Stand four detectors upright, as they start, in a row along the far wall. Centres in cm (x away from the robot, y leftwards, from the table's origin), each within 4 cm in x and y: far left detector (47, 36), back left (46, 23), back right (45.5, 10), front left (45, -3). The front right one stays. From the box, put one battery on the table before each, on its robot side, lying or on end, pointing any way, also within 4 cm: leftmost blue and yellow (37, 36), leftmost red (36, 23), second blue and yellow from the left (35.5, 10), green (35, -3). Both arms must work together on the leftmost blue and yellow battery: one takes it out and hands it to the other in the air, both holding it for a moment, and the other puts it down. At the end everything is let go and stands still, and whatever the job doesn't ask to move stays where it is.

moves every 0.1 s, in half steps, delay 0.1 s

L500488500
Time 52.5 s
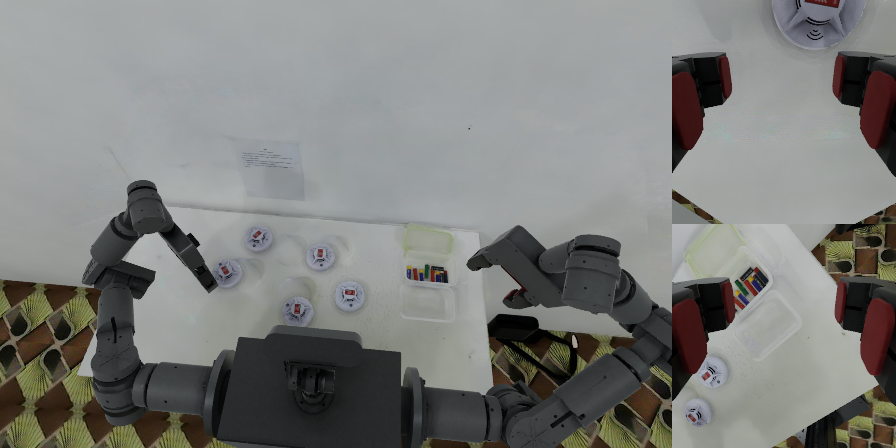C558 R606746361503595530566521428106e650688314 L395802393502600502565500424106e354739363

L500472502
L500466502e482450500
L502476504e475450494
L500476504
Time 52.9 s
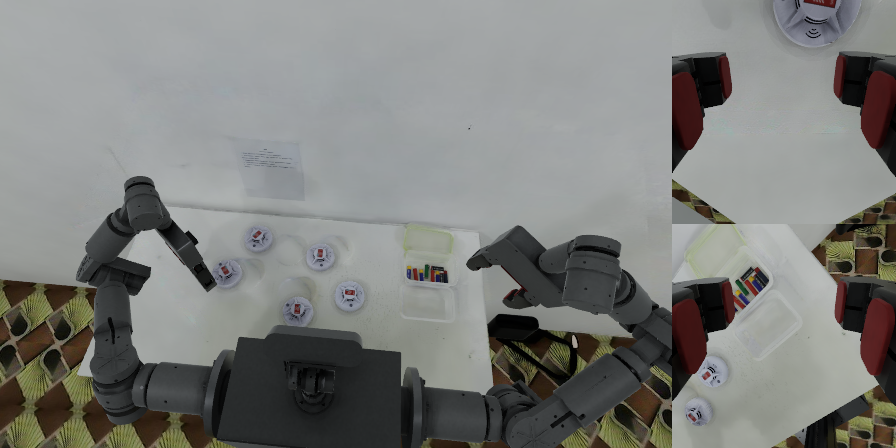C558 R606746361503595530567521428106e650688314 L395798393502600502566500425106e353734363

L500472502
L500466502
L502466502e496460500
L502466504e494460499
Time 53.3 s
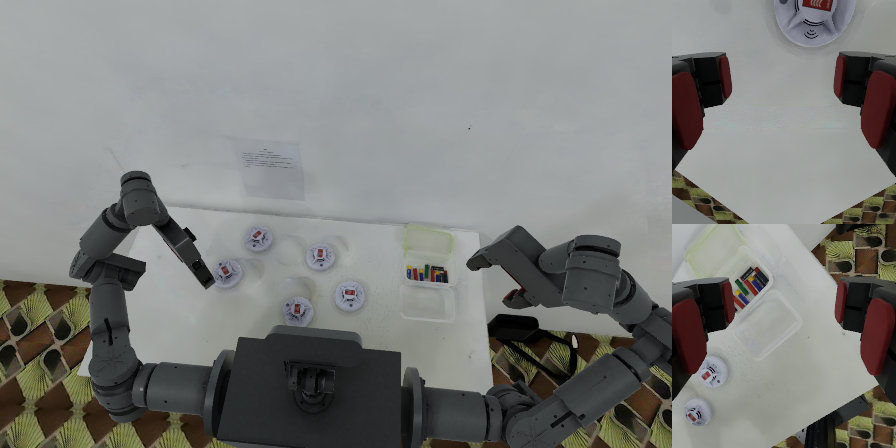C558 R606746361503595530567521428106e650688314 L395794393502600501566500425106e352729363

L500476504
L500488502
L500494502
L500496502
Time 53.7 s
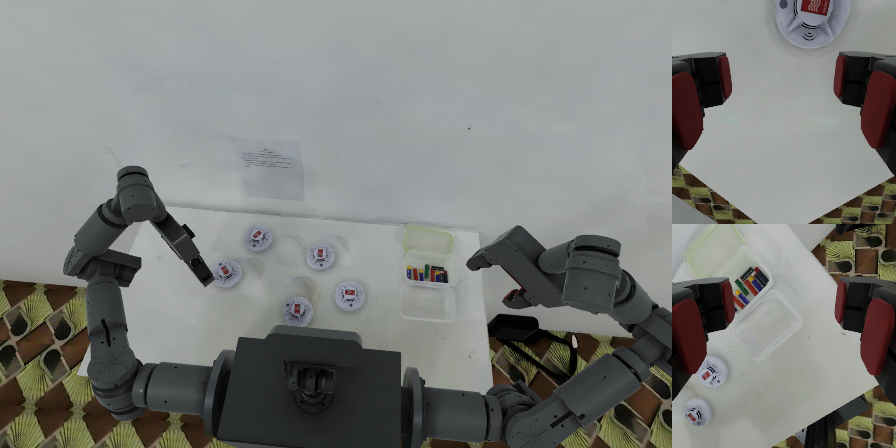C558 R606746361503595530567521428106e650688314 L395790393502600502566500425106e351724363

L502496502
L502496502
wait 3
L525506512502504496500e511506505
L596522541507512485500e536526521
L686538571513524473500e571550533
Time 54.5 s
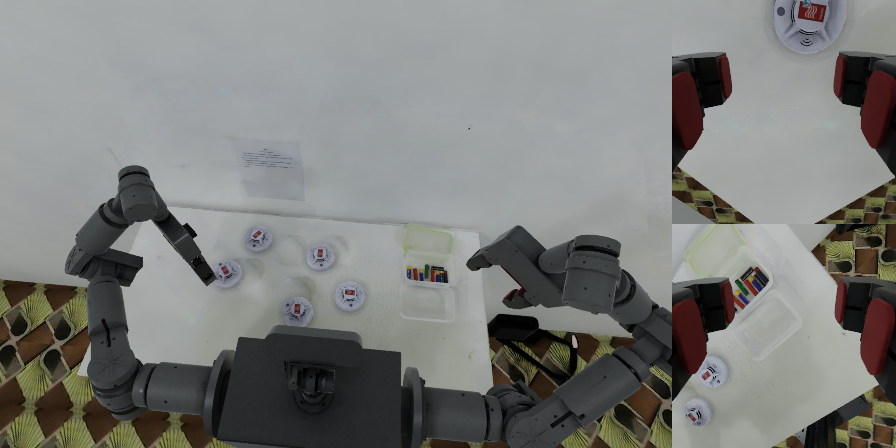C558 R606746361503595530567521428106e650688314 L400790395505600503564500423106e354726364

L759542584518532462500e600570539
L801532580522536456500e619582531
L811512563524536454500e626584518
L785490541524530456500e617574505
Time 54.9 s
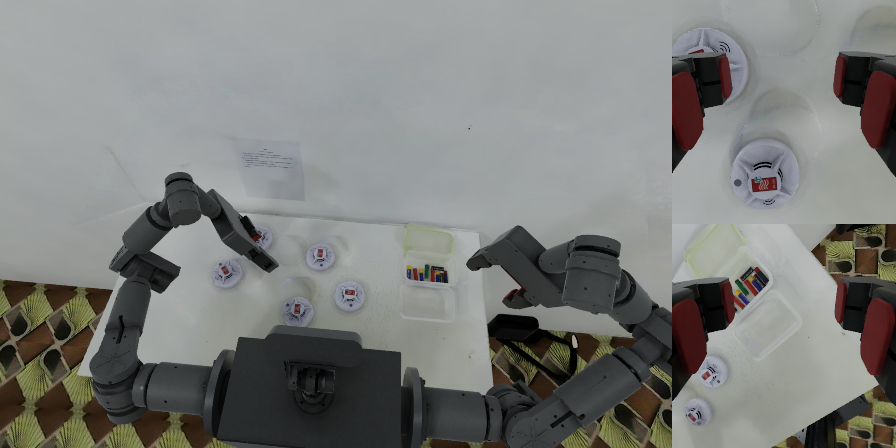C558 R606746361503595530567521428106e650688314 L454797411534593513543497410106e373739371

L727476525521522464500e594558495
L640480511514514479500e562534494
L555492503505504491500e526514498
L508498501
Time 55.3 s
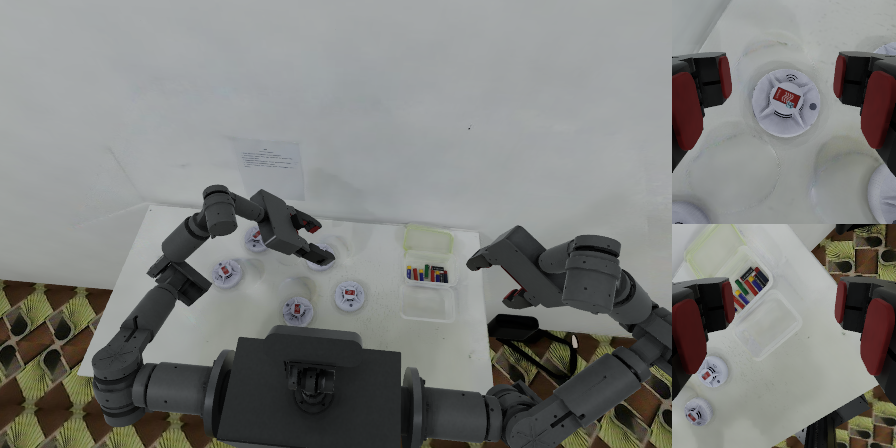C558 R606746361503595530567521428106e650688314 L493793416555582517530500405106e390749371

hold
hold
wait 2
L500512498
L499522494
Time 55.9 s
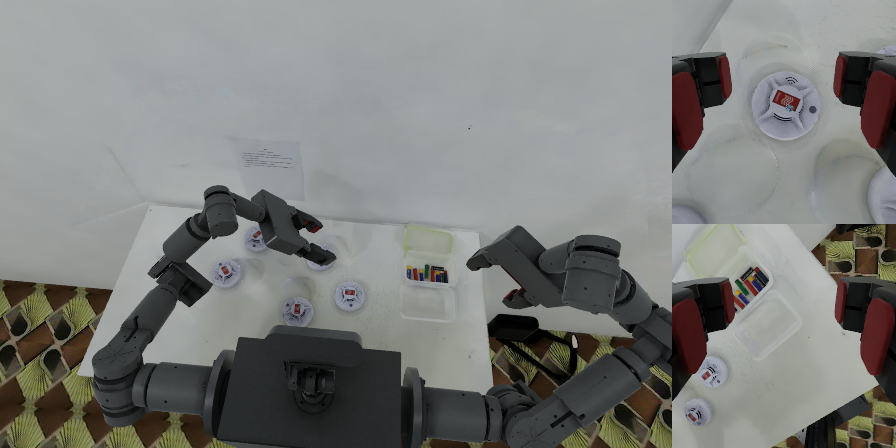C558 R606746361503595530567521428106e650688314 L494794416555582518530500405106e391750370

L499526492
L499524494
L500520496
L500516498
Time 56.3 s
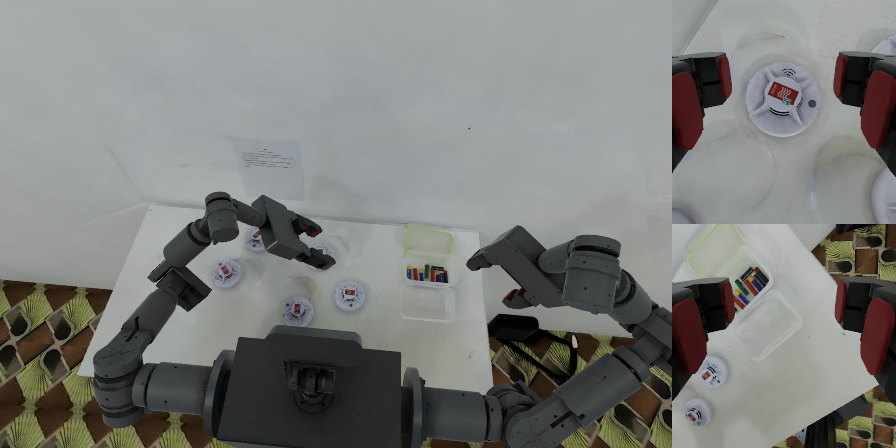C558 R606746361503595530567521428106e650688314 L493799415555582517530500405106e390754369

L500516498
L500516500
L502516500
L502512500
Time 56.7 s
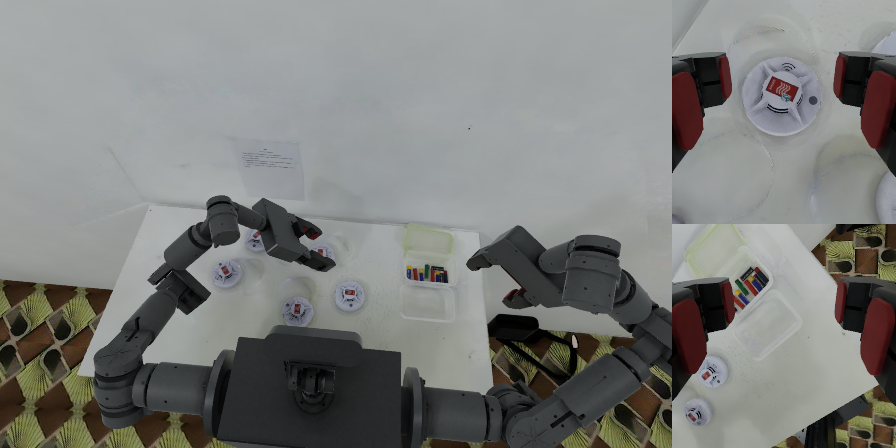C558 R606746361503595530567521428106e650688314 L493802414555582517530500405106e389756368

L500512500
L500510500
L500510500
L500508500
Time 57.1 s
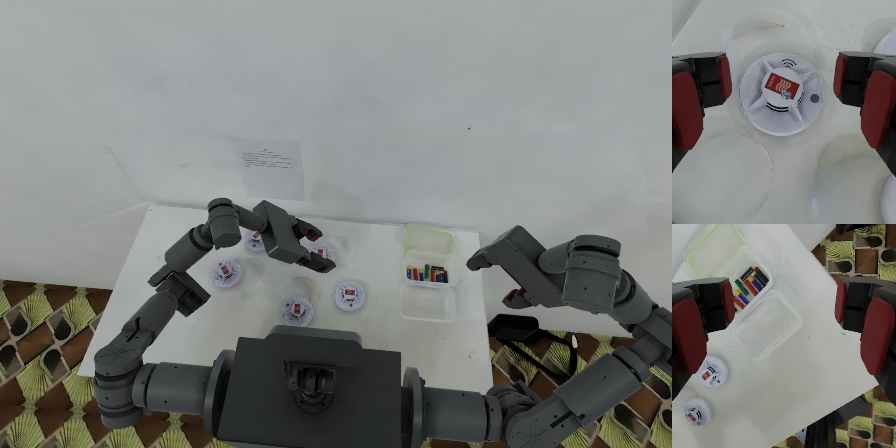C558 R606746361503595530567521428106e650688314 L493804414555582517530500405106e389758367

L500508500
L500506500
L500504500
L500504500
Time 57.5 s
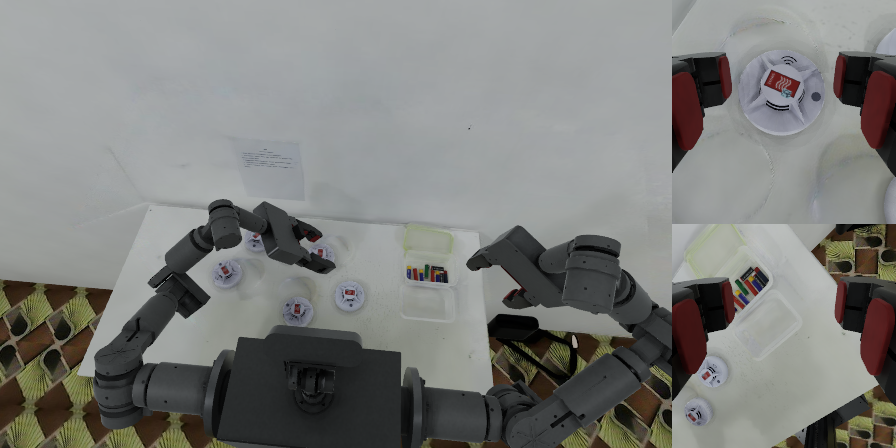C558 R606746361503595530567521428106e650688314 L493806414555582517530500405106e388759367

L500506500
L500506500
L500506500
L500504500
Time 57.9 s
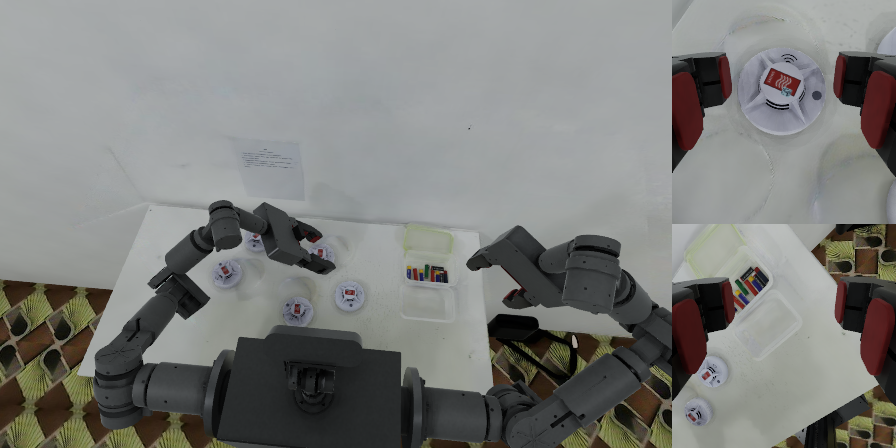C558 R606746361503595530567521428106e650688314 L493807414555582517530500405106e388759367

L500504500
L500504500
L500506500
L500506500
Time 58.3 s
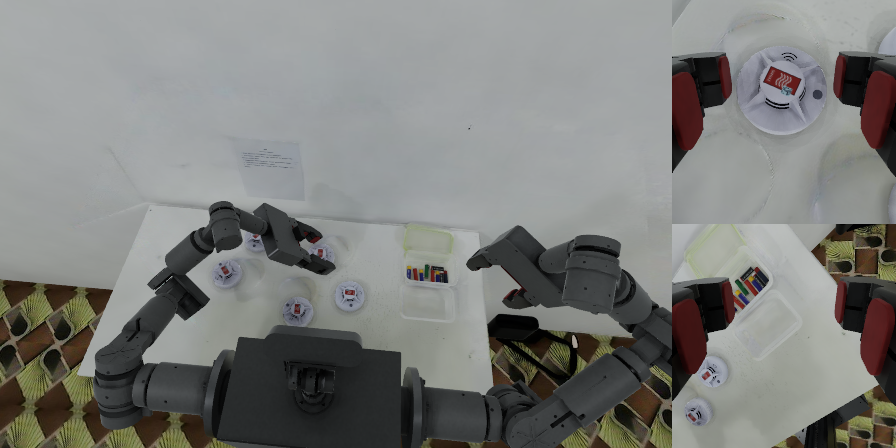C558 R606746361503595530567521428106e650688314 L493808414555582517530500405106e388760366

L500504500
L500504500
hold
hold
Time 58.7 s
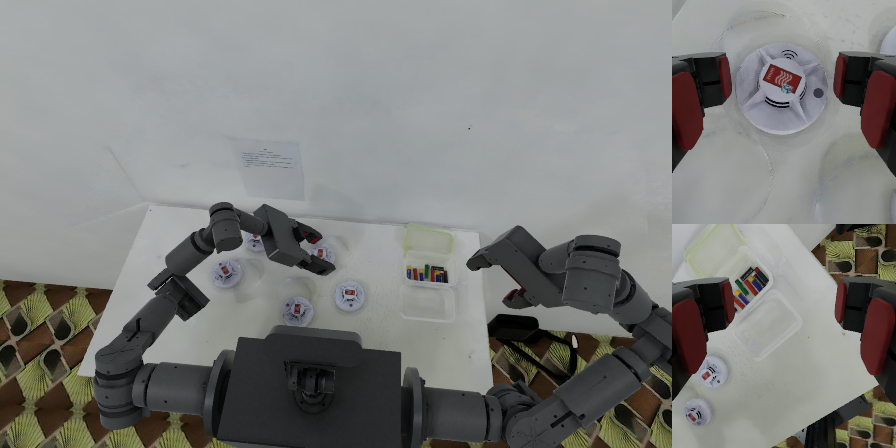C558 R606746361503595530567521428106e650688314 L493809414555582517530500405106e388761366

hold
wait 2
L502500500500502500460
L500500500500502500460
L500500500500500500460
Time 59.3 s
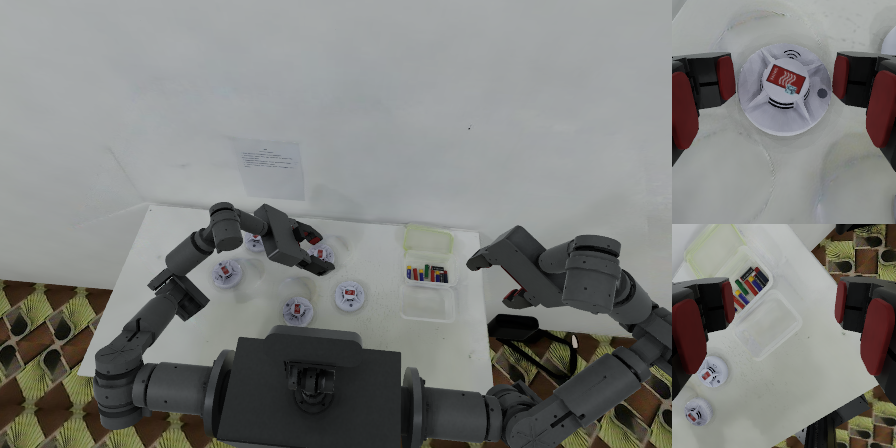C558 R606746361503595530567521428106e650688314 L493809414555582517530500405084e388761366

L500500500500500500460
L500500500500500500460
L500500500500500500460
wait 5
L500488500
L500476500
L500472500
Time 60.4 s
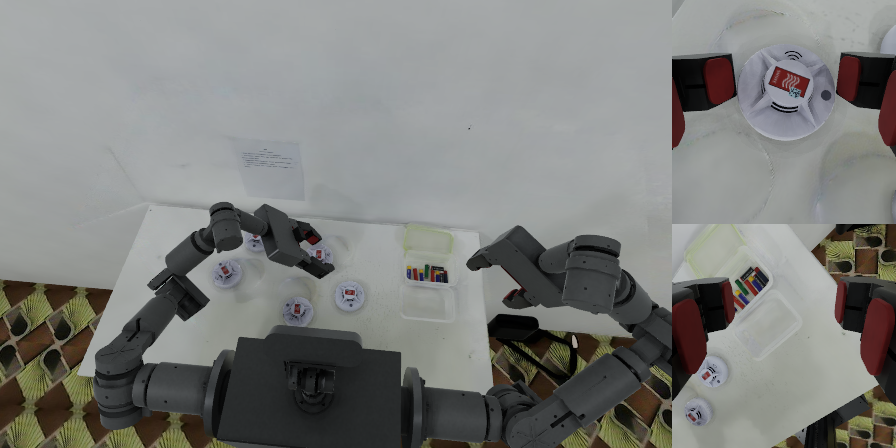C558 R606746361503595530567521428106e650688314 L493809414554582517530500405074e388760366

L500482500
L500482500
L500476500
L500468500
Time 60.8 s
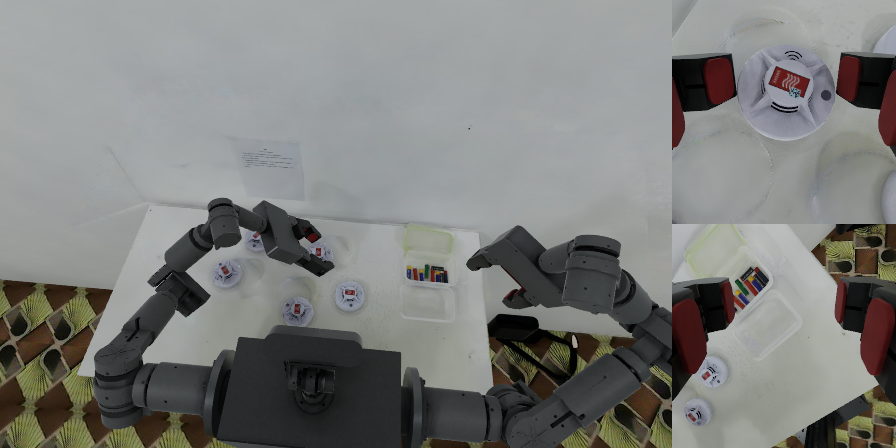C558 R606746361503595530567521428106e650688314 L493804414554582517530500405074e389757368

L500470500
L500470500
L502480500
L500492500
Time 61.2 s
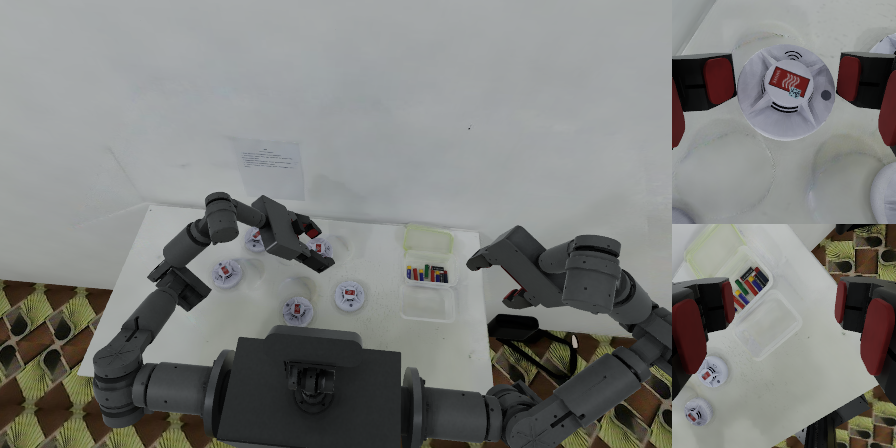C558 R606746361503595530567521428106e650688314 L493798414555582517530500405074e390753369

hold
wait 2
L502504504498498500490e504498502
L507512513496488502490e514498501
L513522527494476505490e528498501
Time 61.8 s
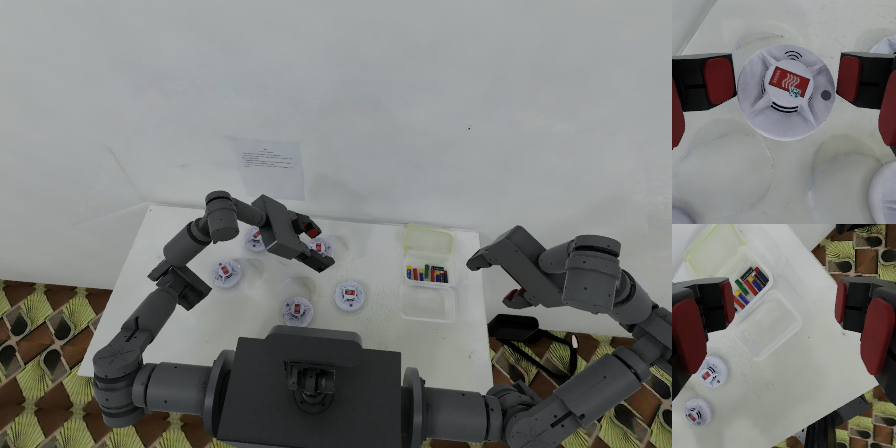C558 R606746361503595530567521428106e650688314 L493798415554582517532499405074e391753370

L518528538495466507490e540496502
L520532546495458507490e548494501
L525528550498454504490e554494499
L525518554502454502490e556494497
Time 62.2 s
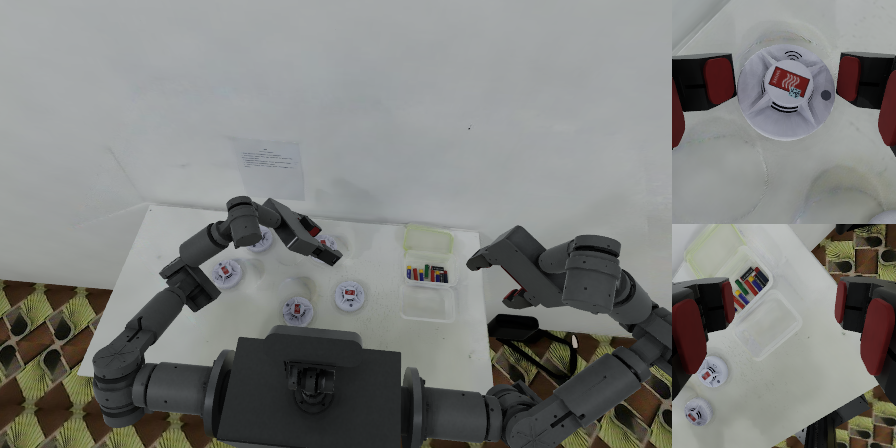C558 R606746361503595530567521428106e650688314 L497804423544586527556497417074e399752370

L525508554504454500490e558492495
L525500552508458499490e554490493
L524490544510466497490e546490494
L519488532510476495490e534494495
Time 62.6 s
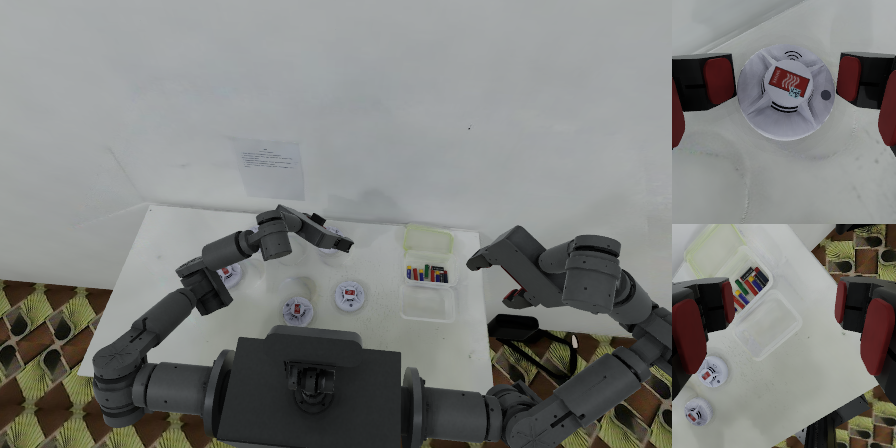C558 R606746361503595530567521428106e650688314 L502806433534584542579499438074e410750369

L512490521506486497490e520496496
L505496510502494500490e510496499
hold
hold
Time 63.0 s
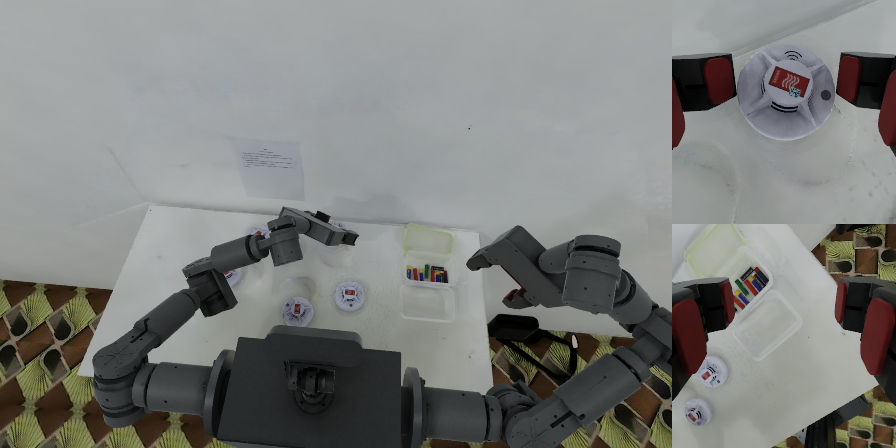C558 R606746361503595530567521428106e650688314 L504805437530582548584500446074e414749368

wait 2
L500502500
L500506500
L500506498
L500506500
L500506500
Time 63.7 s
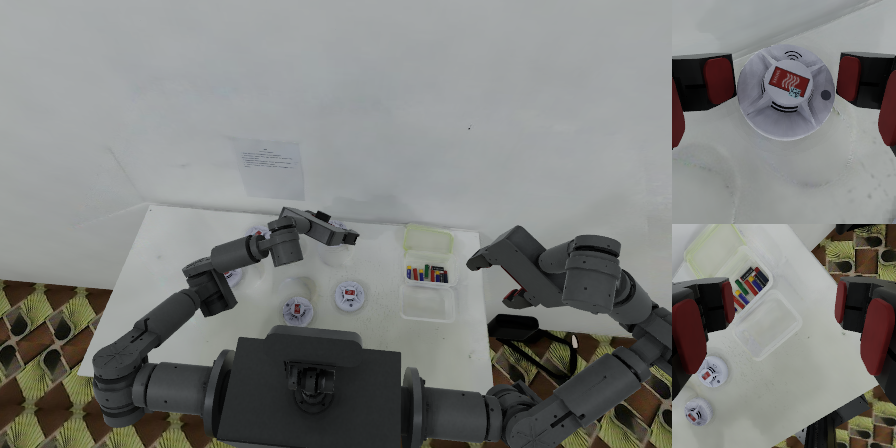C558 R606746361503595530567521428106e650688314 L504805437531582548584500446074e414749368

L500506500e505516493
L500506500e505516493
L500506500
L500506500
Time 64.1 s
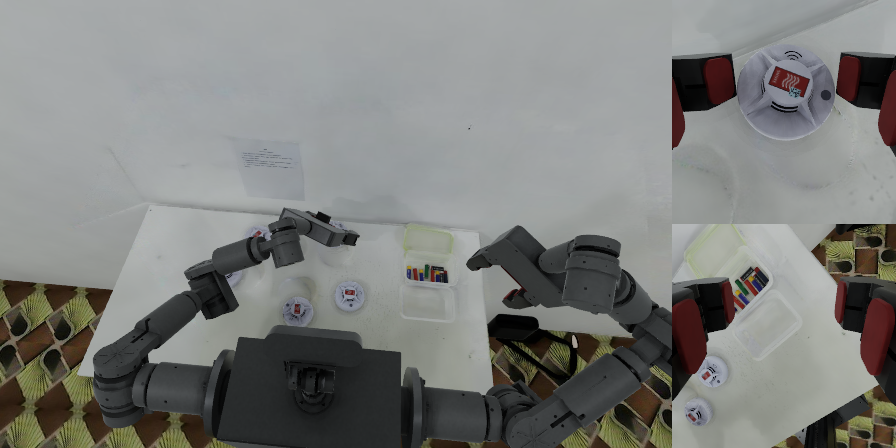C558 R606746361503595530567521428106e650688314 L504806437531582548584500446074e415751367

L500506500
L500506500
L500506500
L500504500
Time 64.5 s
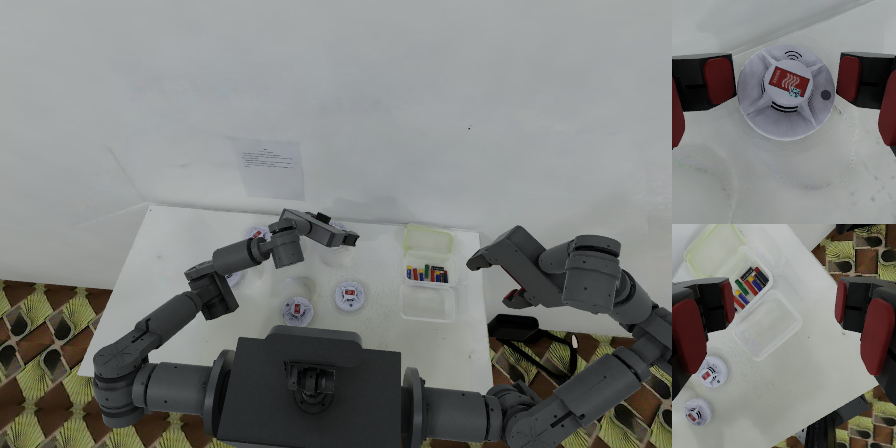C558 R606746361503595530567521428106e650688314 L504807437531582548584500446074e415752367

L498504500
L500504500
hold
hold
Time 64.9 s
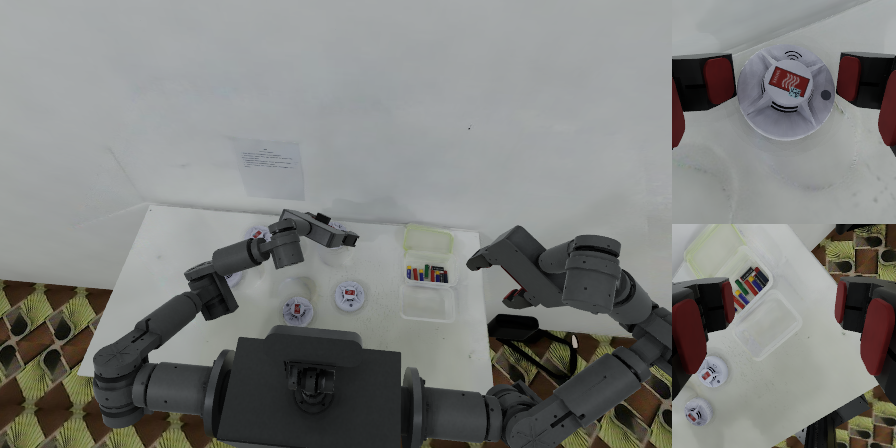C558 R606746361503595530567521428106e650688314 L504808437531582548584500446074e415752367

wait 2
L500500500500500500540
L500500498500500500540
L500500500500500500540
hold
L500500500500500500505
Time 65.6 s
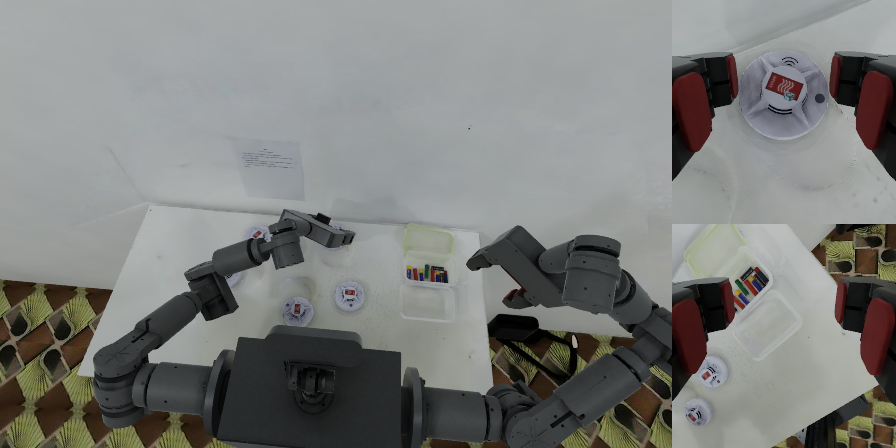C558 R606746361503595530567521428106e650688314 L504808437531582548584500446101e415752367

L500500498500500500509
L500500500
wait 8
L498490496
L493478493
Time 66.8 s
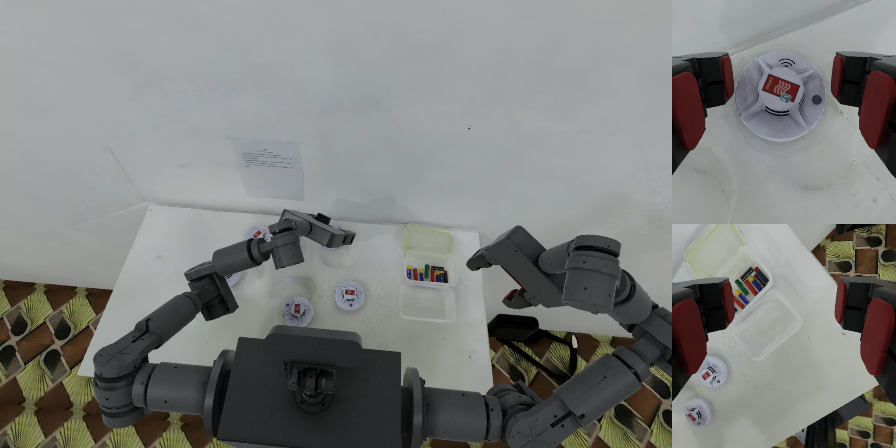C558 R606746361503595530567521428106e650688314 L504807437531582548584500446106e415752367

L493474491
L495480492
L498478496
L500474498
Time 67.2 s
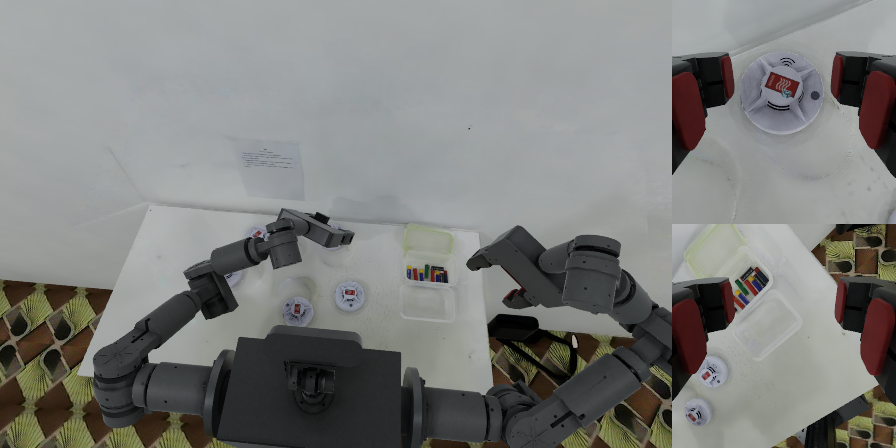C558 R606746361503595530567521428106e650688314 L503804435530582548584501446106e415751368

L500470498
L498470498
L498470500
L500476500
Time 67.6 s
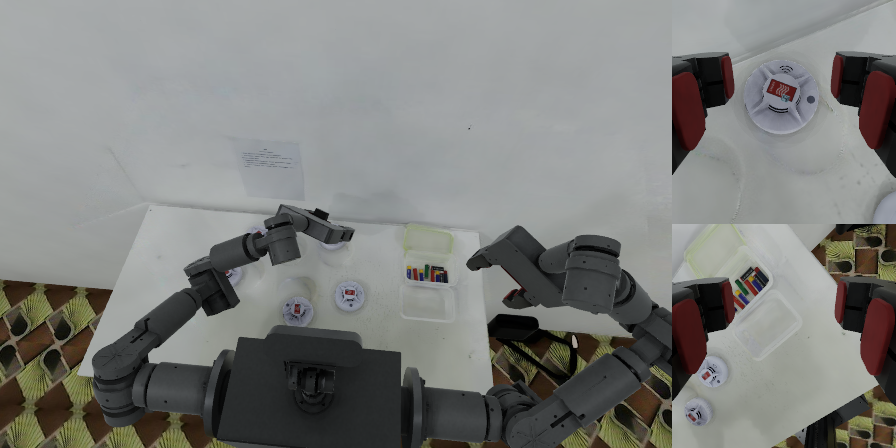C558 R606746361503595530567521428106e650688314 L503798435531582548584500446106e416747368

L500488498
hold
hold
hold
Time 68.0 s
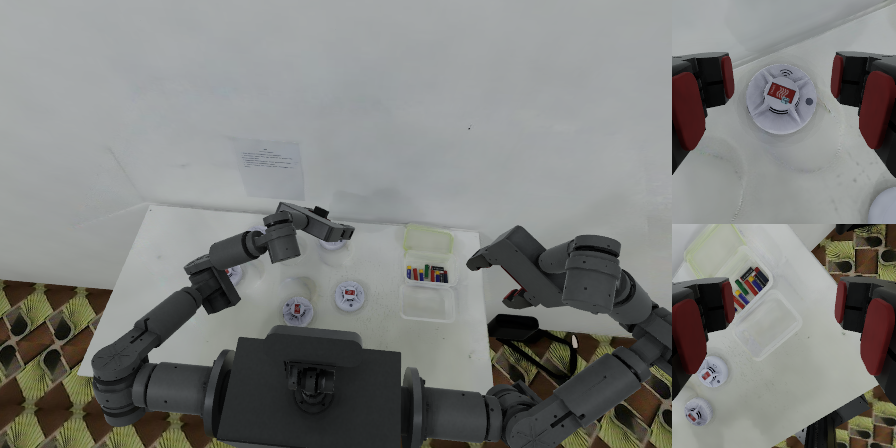C558 R606746361503595530567521428106e650688314 L503795435531582548584500446106e415745369

hold
L459506508496496502500e480500506
L355518520485486509500e437496516
L249520520473478517500e392486524
L201502502469476517500e365476521
L235480479473482513500e374472510
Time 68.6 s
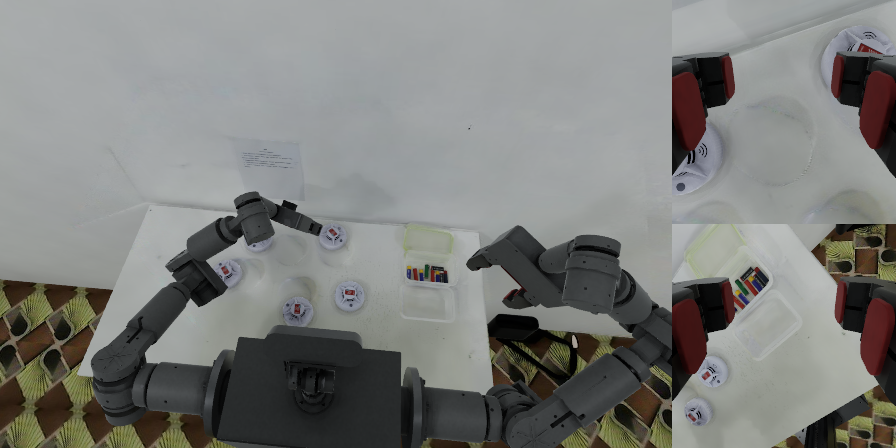C558 R606746361503595530567521428106e650688314 L467798437519590540590500455105e402744372

L325478476482490506500e414478502
L433488488494496501500e464492499
L490498497
hold
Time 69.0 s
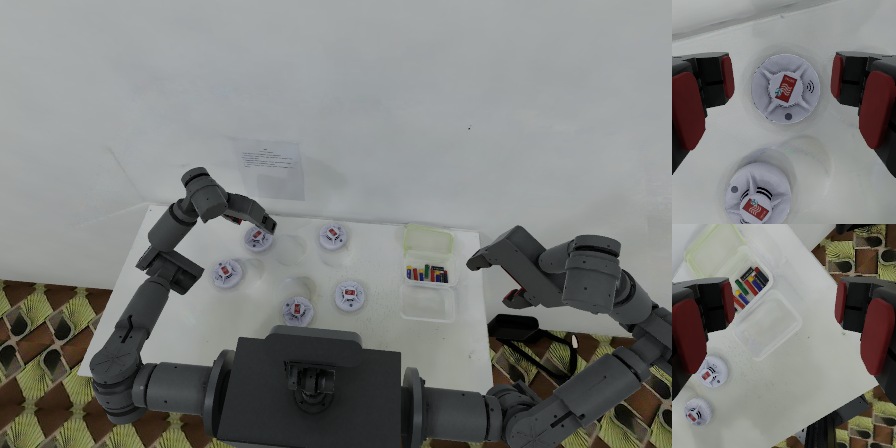C558 R606746361503595530567521428106e650688314 L437794435513594532592500462106e386740373

hold
hold
L502512500
L504522500
L504526498
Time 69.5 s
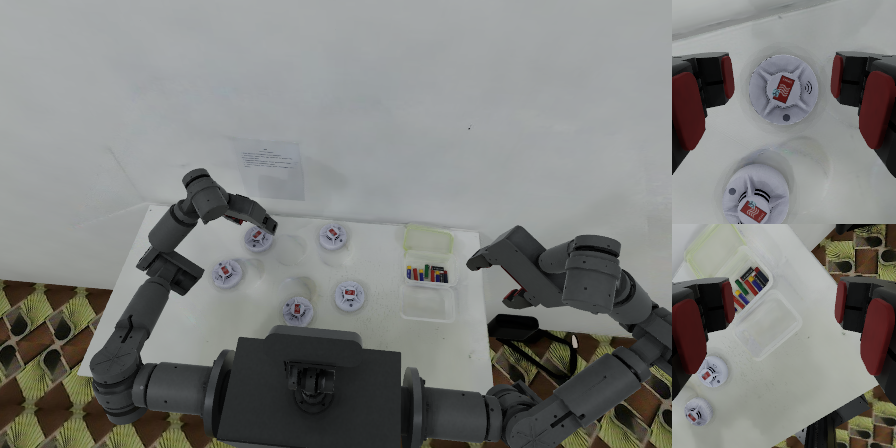C558 R606746361503595530567521428106e650688314 L438796434513594532592500462106e386741373

L504524498
L504520500
L502518500
L500516500e510518495
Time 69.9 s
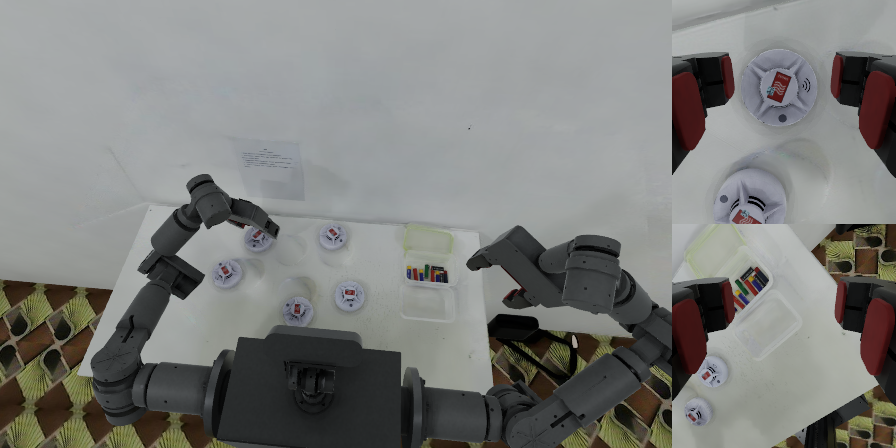C558 R606746361503595530567521428106e650688314 L439800434514594531592500461106e386745372

L500516500e512520495
L500516500
L498514500
L500512500
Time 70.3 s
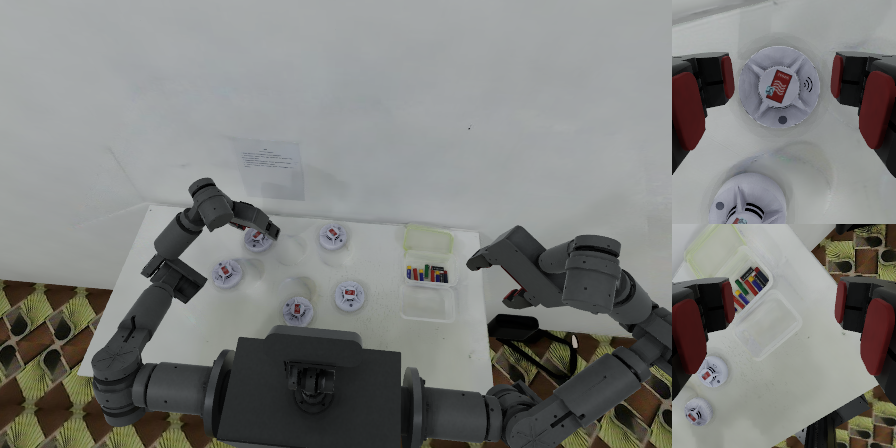C558 R606746361503595530567521428106e650688314 L439803434513594532592500462106e387748371

L500510500
L500510500
L500508500
L500508500
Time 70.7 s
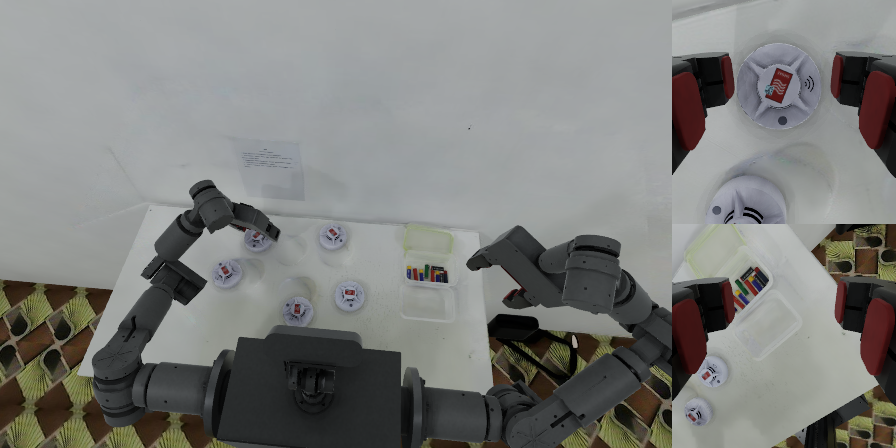C558 R606746361503595530567521428106e650688314 L439805434513594531592500462106e386750370

L500506500
L500504500
L500504500
L500506500e510508497
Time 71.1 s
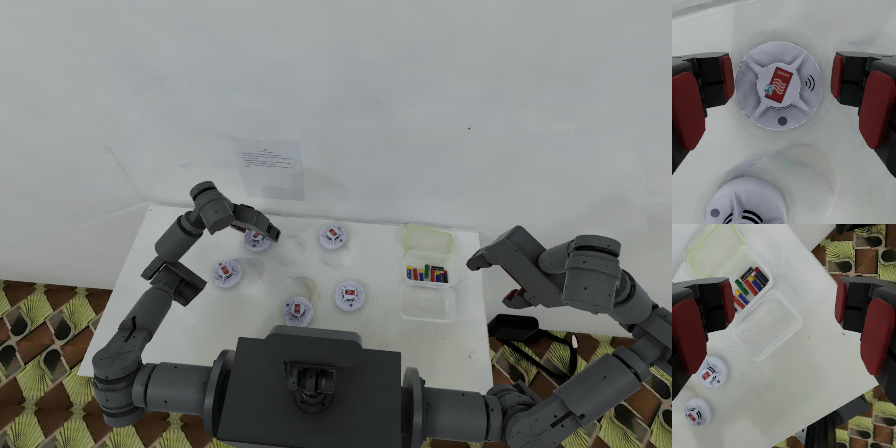C558 R606746361503595530567521428106e650688314 L439807434514594531592500462106e386751370

L500506500e510508497
L500506500
L500506500
L500506500
